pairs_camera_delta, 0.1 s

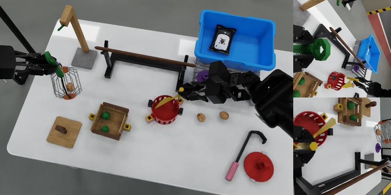R 127 -22 840, -74 5 67, 27 -89 36, 16. L -301 -108 753, 81 -6 58, 33 87 -37, 20. Camera 896, 0 -39 -92

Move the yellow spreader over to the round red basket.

R: position x=+5 y=+1 z=+7 rotation rx=-0.5 ry=-0.3 rz=-0.9 grip=-16 | L: position x=+0 y=+0 z=+0 grip=-13
